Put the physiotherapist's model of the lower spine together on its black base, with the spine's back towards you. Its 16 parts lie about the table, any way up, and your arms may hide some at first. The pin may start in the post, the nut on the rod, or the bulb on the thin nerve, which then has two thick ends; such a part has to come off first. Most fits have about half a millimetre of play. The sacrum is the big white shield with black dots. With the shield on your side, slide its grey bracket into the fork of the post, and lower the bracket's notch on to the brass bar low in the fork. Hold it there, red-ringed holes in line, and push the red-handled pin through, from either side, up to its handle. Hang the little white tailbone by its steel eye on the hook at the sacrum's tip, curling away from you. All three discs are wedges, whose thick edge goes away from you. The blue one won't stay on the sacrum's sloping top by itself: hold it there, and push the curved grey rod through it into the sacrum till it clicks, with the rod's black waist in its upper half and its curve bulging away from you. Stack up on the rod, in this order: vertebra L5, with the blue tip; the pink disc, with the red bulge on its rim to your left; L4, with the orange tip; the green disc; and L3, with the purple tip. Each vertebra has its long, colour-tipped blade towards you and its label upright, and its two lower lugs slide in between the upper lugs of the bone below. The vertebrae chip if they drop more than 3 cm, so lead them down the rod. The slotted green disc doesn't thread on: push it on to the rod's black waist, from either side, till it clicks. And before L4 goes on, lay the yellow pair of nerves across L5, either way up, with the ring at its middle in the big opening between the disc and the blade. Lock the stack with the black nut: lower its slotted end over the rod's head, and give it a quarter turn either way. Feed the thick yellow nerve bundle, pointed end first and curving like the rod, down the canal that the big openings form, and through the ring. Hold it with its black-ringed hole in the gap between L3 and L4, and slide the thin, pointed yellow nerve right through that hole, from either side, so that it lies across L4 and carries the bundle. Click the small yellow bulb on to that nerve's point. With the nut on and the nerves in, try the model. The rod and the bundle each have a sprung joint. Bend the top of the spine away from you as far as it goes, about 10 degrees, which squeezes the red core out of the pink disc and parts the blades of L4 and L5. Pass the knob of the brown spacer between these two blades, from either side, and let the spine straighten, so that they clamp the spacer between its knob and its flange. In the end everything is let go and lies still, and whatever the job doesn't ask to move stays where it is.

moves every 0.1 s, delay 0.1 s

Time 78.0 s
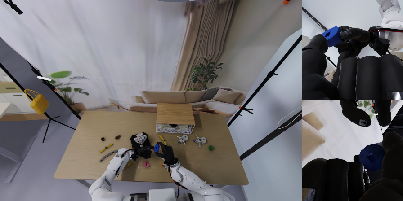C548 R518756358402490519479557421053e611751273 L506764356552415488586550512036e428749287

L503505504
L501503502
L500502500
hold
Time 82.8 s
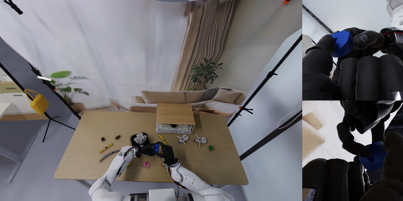C548 R517757358402490519479557421060e611751273 L514754357552415490585551513019e428750286

R510504501
R519502498 L501500498
R523503498
R520500499
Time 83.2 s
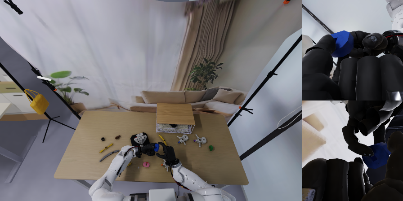C548 R522759357402490518480557420064e613750272 L515753357552415489585550513019e428750286

R517498500 L500502499
R514498500 L500502499
R512498501 L500502499
R511498501 L500502499
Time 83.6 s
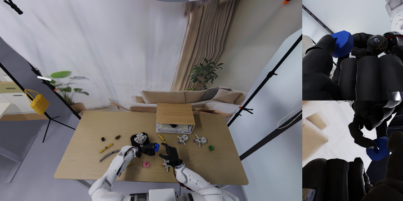C548 R527760356402490518480557420064e616747271 L515753357552415489585550513019e428750286

R511497501 L500502499
R511497501
R511497502
R508498502
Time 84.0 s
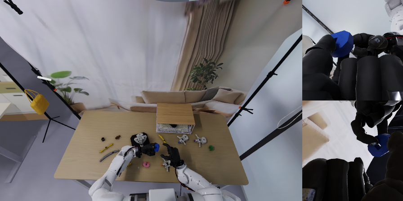C548 R530760356402490518480557420064e618746270 L515753357552415489585551513019e428750286

R505497503
R504497503
R504497503
R504497503
R503497503
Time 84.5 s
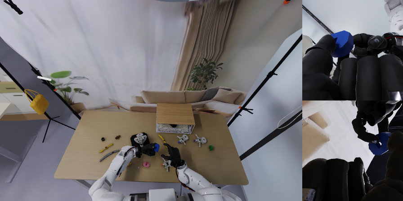C548 R530760356402490518480557420064e618746270 L515754357552415489585551513018e428750286

R502498502
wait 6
L497500500503501504490
L493501499506502508490
L488498500509503511490
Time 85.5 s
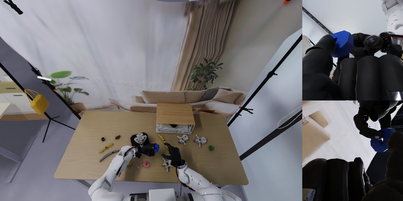C548 R531759356402490519479557421064e618746270 L513755356557419486582555514018e426748287

L487498500510503513490
L486498501511503514490
L486498501511504515490
L486498501511504515490
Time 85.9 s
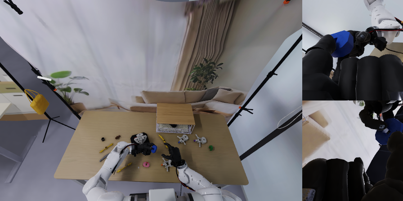C548 R531759356402490519479557421064e618746270 L508756356571435473570569518018e419742288

L486497500511503514490
L487498499511503514490
L487499500511503515490
L487498500511504515490
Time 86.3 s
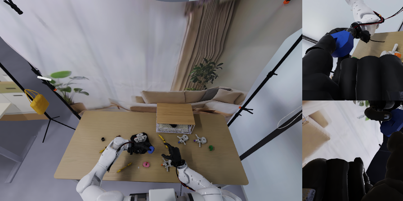C548 R531759356402490519479557421064e618746270 L502757355582457461554580526018e412735290

L487497500511504514490
L487497500511504514490
L487498499511503514490
L487498499511503514490
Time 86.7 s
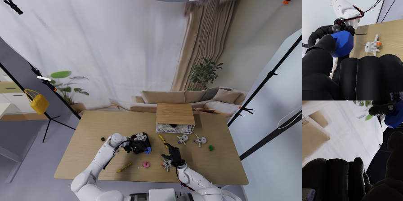C548 R531759356402490519479557421064e618746270 L496758355586482453537586536018e407729290

L487498499510504515490
L488498499510504515490
L488497499511504514490
R486501499501498496491 L487498499511504514490
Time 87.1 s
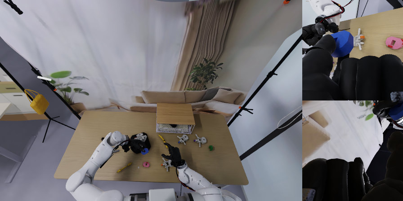C548 R531759356402490519479557421064e618746271 L490759354585509448520587546018e403722290

R472503499502495493491 L487498499511504514490
R463502497502493492500 L490498499509503512490
R463503498502493491500 L492498498508503510490
R464502498502494492500 L492499498507503510490
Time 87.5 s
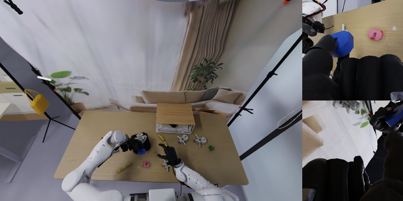C548 R518761356401501511492562422058e615748274 L485760354579531447506583556018e401718290

R465501498502494492500 L493498499507502509490
R468502497502494493500 L494498499506502508490
R474501497502495494500 L495498499505502506490
R479502498501496495500 L496498499504502505490
